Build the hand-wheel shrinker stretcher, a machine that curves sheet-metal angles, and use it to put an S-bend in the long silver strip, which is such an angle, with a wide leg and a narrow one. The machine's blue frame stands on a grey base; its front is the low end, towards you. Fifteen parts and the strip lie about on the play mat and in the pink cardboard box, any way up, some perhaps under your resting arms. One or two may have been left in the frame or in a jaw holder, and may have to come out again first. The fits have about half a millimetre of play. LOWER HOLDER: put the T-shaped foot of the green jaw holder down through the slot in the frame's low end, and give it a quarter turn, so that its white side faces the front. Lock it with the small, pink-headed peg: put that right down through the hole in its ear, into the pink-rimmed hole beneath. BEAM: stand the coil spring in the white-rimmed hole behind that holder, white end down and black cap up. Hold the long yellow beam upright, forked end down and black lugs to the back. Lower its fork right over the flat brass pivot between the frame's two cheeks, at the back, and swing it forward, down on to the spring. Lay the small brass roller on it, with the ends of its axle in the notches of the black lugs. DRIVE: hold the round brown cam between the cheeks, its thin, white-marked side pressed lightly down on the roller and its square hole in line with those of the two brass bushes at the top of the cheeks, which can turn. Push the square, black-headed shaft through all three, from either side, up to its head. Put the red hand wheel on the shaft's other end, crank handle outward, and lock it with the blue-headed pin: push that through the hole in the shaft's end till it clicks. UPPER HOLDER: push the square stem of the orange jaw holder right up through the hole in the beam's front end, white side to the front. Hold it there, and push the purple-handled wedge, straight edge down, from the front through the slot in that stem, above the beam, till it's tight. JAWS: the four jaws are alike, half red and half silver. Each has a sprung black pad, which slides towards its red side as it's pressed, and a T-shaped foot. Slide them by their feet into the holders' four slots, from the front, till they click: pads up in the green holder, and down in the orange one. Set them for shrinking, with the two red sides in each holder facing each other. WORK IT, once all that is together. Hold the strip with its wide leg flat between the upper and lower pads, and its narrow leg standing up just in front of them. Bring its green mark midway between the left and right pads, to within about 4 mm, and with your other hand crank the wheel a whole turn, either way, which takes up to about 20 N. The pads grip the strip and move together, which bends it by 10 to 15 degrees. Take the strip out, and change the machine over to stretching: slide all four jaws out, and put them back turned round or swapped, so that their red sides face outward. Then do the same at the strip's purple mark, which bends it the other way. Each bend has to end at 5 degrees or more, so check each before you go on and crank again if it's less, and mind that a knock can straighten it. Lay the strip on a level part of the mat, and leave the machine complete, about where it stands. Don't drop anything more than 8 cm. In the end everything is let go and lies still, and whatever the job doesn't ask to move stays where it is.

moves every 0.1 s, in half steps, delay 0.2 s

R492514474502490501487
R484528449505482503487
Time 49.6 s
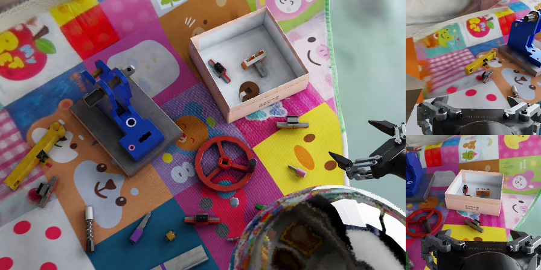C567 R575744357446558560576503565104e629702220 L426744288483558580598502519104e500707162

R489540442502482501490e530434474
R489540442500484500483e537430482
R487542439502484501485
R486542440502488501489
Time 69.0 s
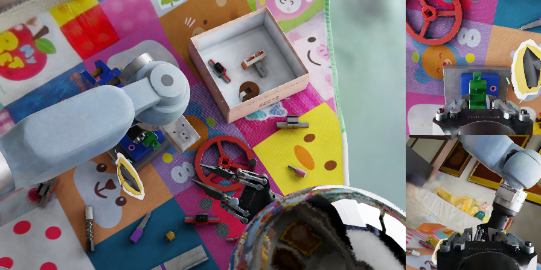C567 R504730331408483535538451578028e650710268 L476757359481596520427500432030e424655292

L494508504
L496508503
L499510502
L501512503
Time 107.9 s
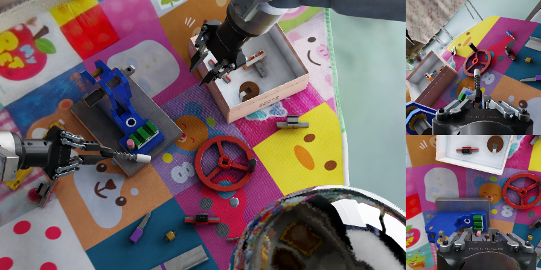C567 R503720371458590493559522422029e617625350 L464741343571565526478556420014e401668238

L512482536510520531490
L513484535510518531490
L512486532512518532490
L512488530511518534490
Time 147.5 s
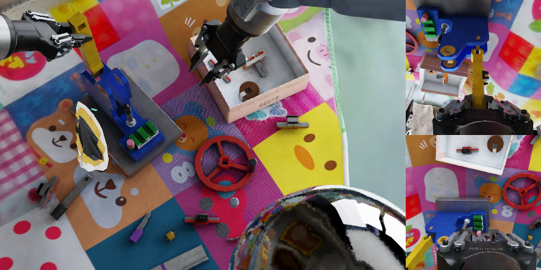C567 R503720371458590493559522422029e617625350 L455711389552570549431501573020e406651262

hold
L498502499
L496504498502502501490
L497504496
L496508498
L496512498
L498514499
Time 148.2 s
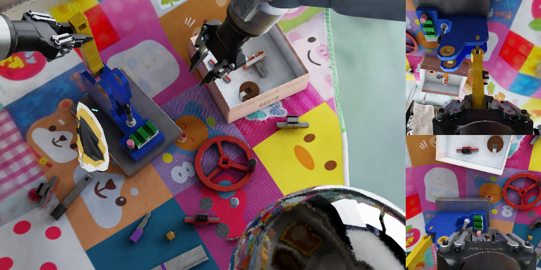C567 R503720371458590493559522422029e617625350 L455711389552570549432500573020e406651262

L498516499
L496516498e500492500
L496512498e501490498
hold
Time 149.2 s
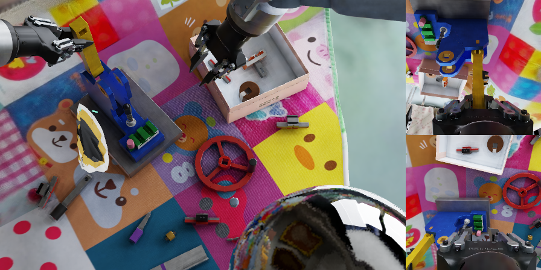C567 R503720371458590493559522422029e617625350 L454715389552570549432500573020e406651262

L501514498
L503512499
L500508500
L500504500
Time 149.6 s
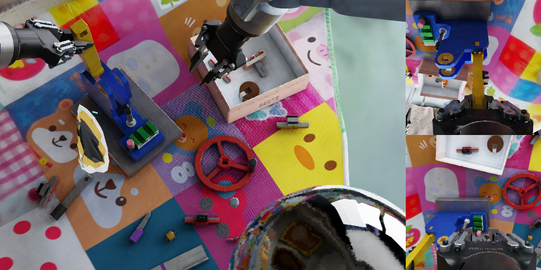C567 R503720371458590493559522422029e617625350 L454716389552570549432500573020e406651263

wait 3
L501508498
L501512498
L500512500
L500512500
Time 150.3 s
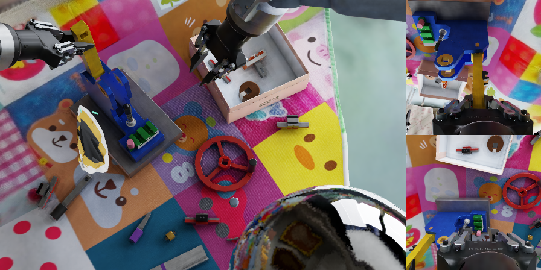C567 R503720371458590493559522422029e617625350 L454718389552570549432500573020e406652263

L500512500
L500512500
L500506500
hold
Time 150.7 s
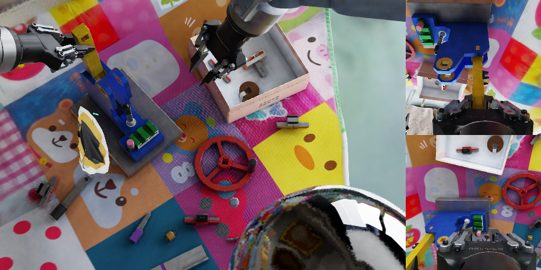C567 R503720371458590493559522422029e617625350 L454720389552570549432500573020e406653262

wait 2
L509502491511500510490
L517502483520500518490
L522504477525500523490
L523506475524500524490
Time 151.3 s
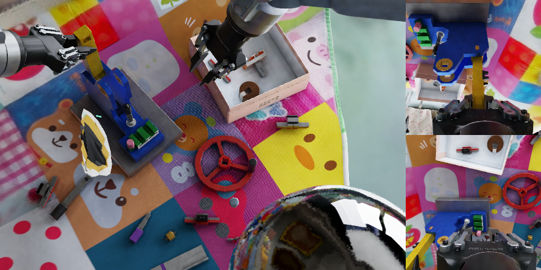C567 R503720371458590493559522422029e617625350 L455720388549570552432494573020e405653260

L522508477524500524490
L522510477525500523490
L520512476525500523490
L520512476525502523490
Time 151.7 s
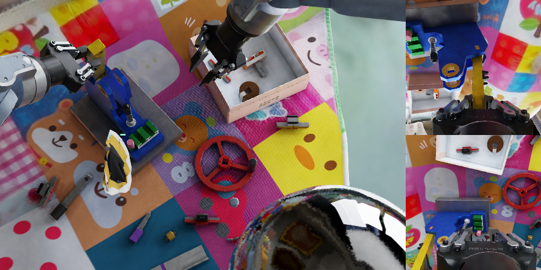C567 R503720371458590493559522422029e617625350 L460721383536566566435467569020e402654251

L519514478524502524490
L519516478525500523490
L518518480525500523490
L519522478523500522490
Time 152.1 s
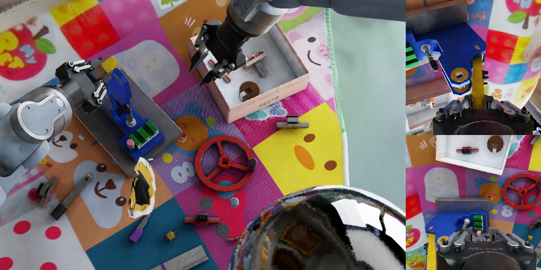C567 R503720371458590493559522422029e617625350 L463723380525558578443444560021e401657245

L518524480523500522490
L518526480522500524490
L516526481520500523490
L515526483523500522490
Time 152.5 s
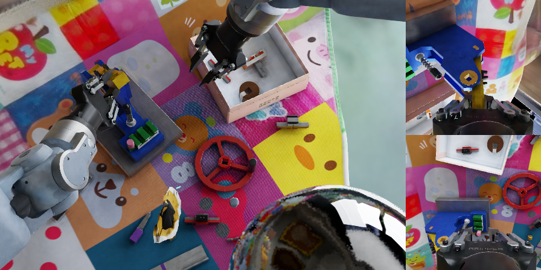C567 R503720371458590493559522422029e617625350 L466726376516547587454425549020e401661245

L514528484523500522490
L511528485523500522490
L510528489523500522490e511514543
L509530491522500524490e513510552
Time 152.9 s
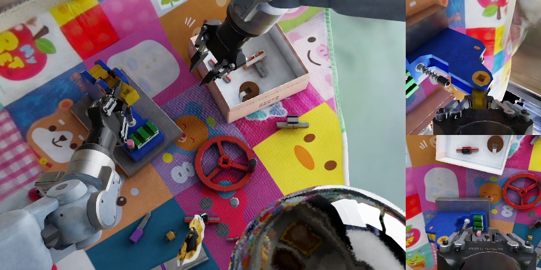C567 R503720371458590493559522422029e617625350 L469731373510533594468412535020e402667248

L506528492520500523490
L505524494518500517490
L503520495515500516490e515510540
L502514496507500510490e512490541
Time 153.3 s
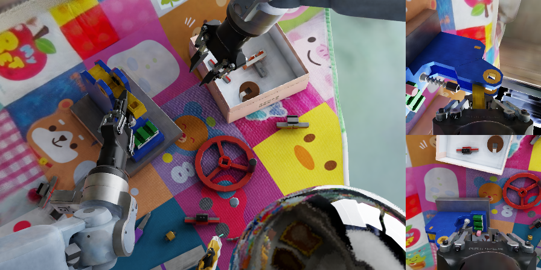C567 R503720371458590493559522422029e617625350 L471736372506519598481404520020e405670256

L501510498506500507490
L501510498509500509490
L501514498510500511490e514504535
L501514498510500511490e517498543
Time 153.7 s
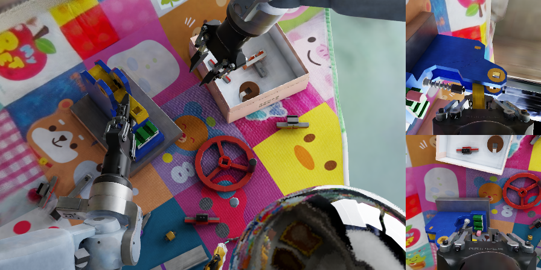C567 R503720371458590493559522422029e617625350 L471738371505513599487402514020e407671262

L501512498508500511490
L500508500505500504490
Le504496511
Le502492510
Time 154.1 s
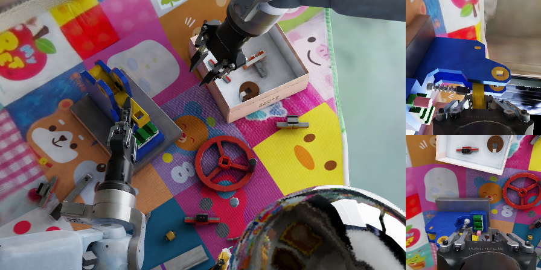C567 R503720371458590493559522422029e617625350 L471740371504508600493401508020e409673267

hold
hold
hold
L498500499500500500514
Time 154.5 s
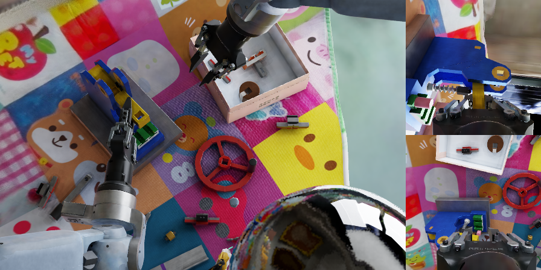C567 R503720371458590493559522422029e617625350 L471740371504507600493401508020e410672269

L498500499500500500505
Le510480527
L498500499e513472535
L502500490
L499500479
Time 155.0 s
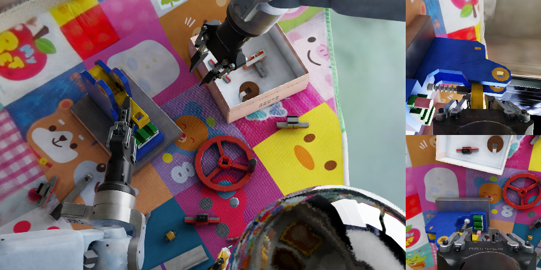C567 R503720371458590493559522422029e617625350 L471740371504507600493401507025e411670271

L500498453e498480504
L496496432e496478498
L501500454
L506506472485496495500
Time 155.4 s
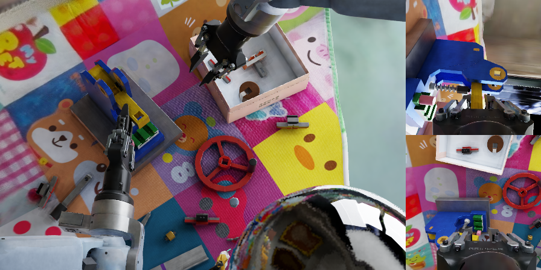C567 R503720371458590493559522422029e617625350 L471739363504507600493400507025e411667272

L508508477473492492500
L518504471467490489500e497458501
L518502471468488487500e501456507
L526504468468490487505
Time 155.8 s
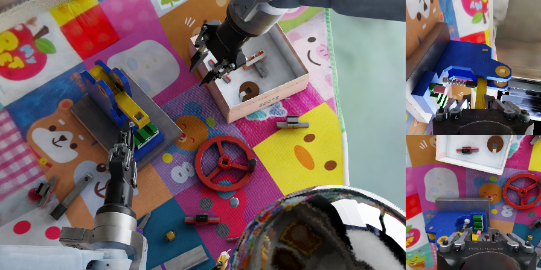C567 R503720371458590493559522422029e617625350 L471742358499523597488403523025e410662272

L525506465468492487505
L524506463468490487506
L523508460468490487500e513452524
L528508458468490487500e522446534
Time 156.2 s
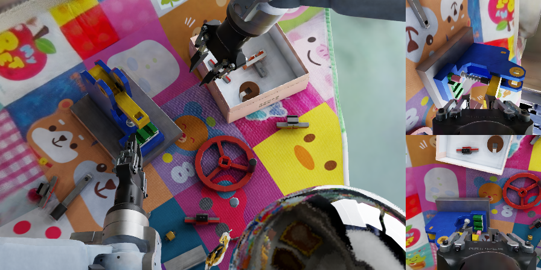C567 R503720371458590493559522422029e617625350 L475745351494546589477413544029e410654273

L528506458469492490500
L530510454469492490500
L530510454470490488500e519460525
L530512454468490487500e527450532
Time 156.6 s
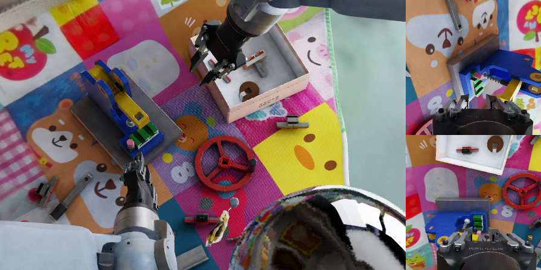C567 R503720371458590493559522422029e617625350 L479749341492566574466428561031e413647276

L528510458469492490500
L526512459469490490500
L528514458470490488500e525456523
L526514463470490488500e532444526
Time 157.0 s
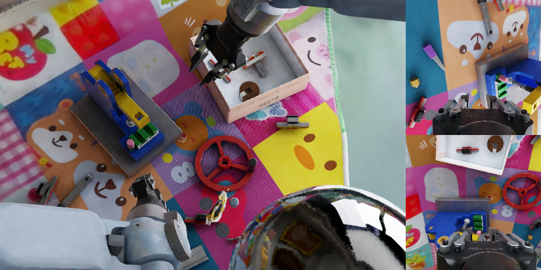C567 R503720371458590493559522422029e617625350 L485753331493583555455448573031e417639280

L518514466469490490500
L516514470469490490500
L517514473471490491500e527460517
L510508487483494494500e536450521
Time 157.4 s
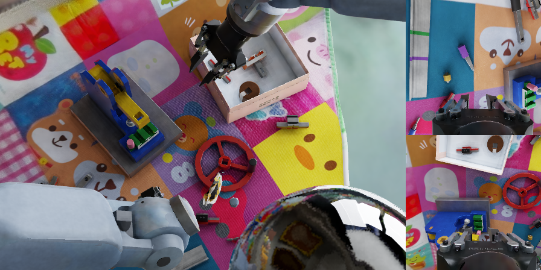C567 R503720371458590493559522422029e617625350 L490757322497594534446470579031e421632284

L502506492485494495500
L502512481477492493500
L506510487480492495500e528468515
L505510494486494496500e539460520
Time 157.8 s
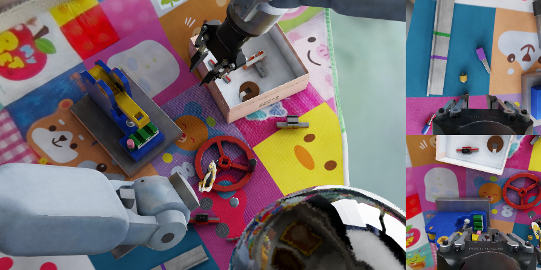C567 R503720371458590493559522422029e617625350 L492759317501598519441486580031e426626286

L498510495490496498500
L496510494490496498500
L503510493490496498500e530476516
L504510491490496498500e537472520
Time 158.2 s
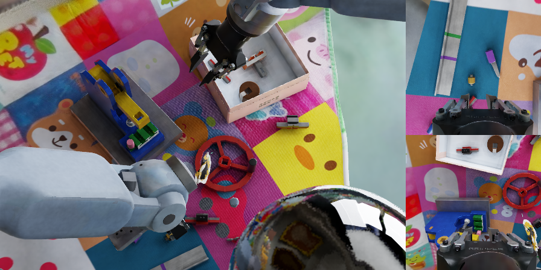C567 R503720371458590493559522422029e617625350 L493761316504599511438494578031e430622289

L498508495492498498500
L497506496494496499500
L499504497
Le511492505
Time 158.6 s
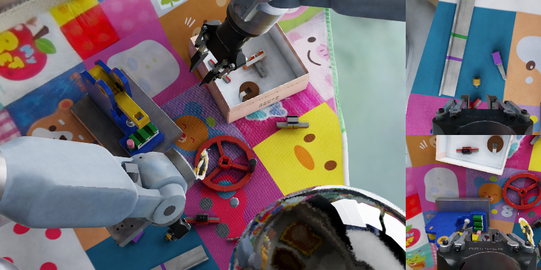C567 R503720371458590493559522422029e617625350 L494763315505600505436499577031e434619291

Le510492502
hold
hold
hold
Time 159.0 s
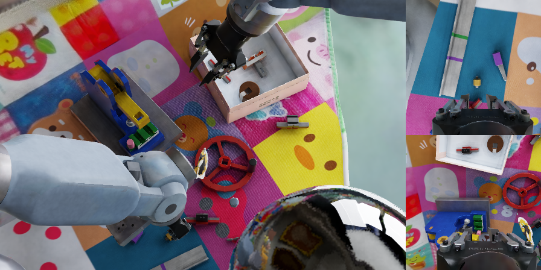C567 R503720371458590493559522422029e617625350 L494763315505600505436500577031e435619292

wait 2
L492516494
L487530490
L489526490
L494524495501498498500
L496524500
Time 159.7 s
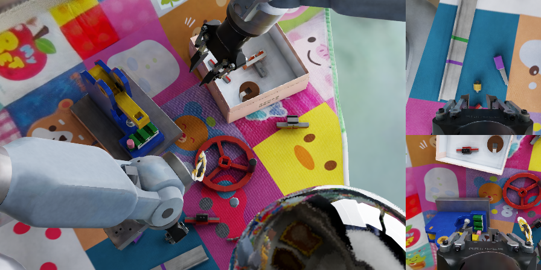C567 R503720371458590493559522422029e617625350 L493767313505600504436500577031e435621293

L494526495
L496518498
L498514499
L499514502
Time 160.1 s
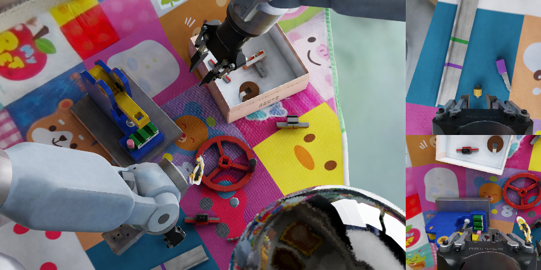C567 R503720371458590493559522422029e617625350 L492771312506600504435501576031e434625294

L501514503
L501512503
L501512503
L500514500
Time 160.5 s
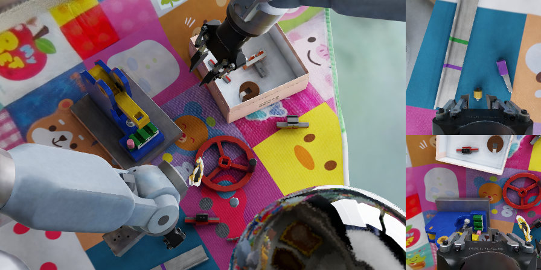C567 R503720371458590493559522422029e617625350 L492773313506600504435501576031e434627295

L500510500
L500506500
hold
hold
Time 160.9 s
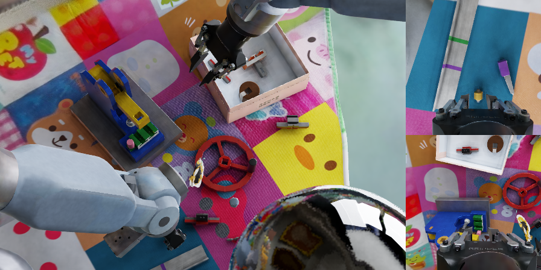C567 R503720371458590493559522422029e617625350 L492775313506600504435501576031e434628295

L499502502500500500468
L499502502500500500468
L500502500500500500479
L501500498500502500485
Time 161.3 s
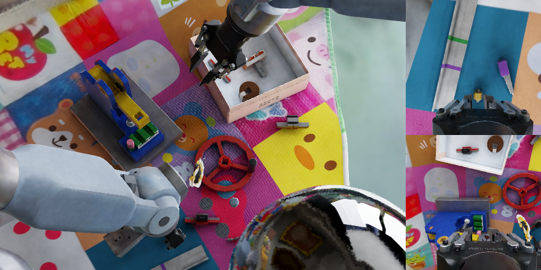C567 R503720371458590493559522422029e617625350 L492775313506600505435500576015e434628296

L501500498500502500485
L501500498500500500485
hold
hold
